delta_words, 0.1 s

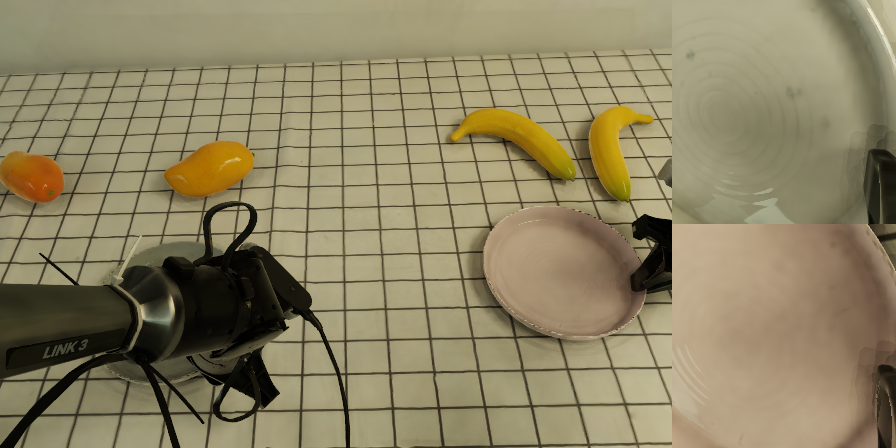R 334 557 348, -38 92 8, 90 39 -20, 4. L -149 556 260, -28 93 25, 68 38 -63, 4. Camera 579, -3 78 62, 100 4 0

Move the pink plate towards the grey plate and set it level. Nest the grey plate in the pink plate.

R up 17 cw 1 close 4 L up 19 away 1 tipaway 0 close 4
